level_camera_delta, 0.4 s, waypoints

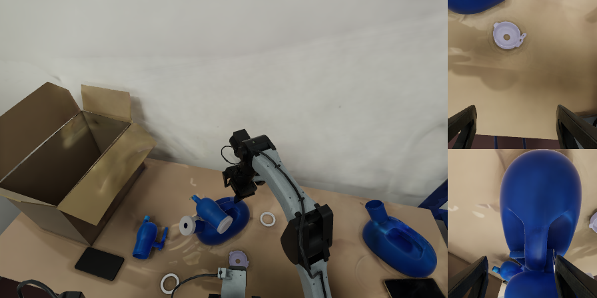R 27 690 449, -31 95 2, 46 17 -87, 63. L 34 700 134, 18 83 52, 98 -17 -8, 75. Camera 864, 0 73 69, 100 0 0

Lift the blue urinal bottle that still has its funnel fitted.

R500502494498501499499 L512505500497501496501
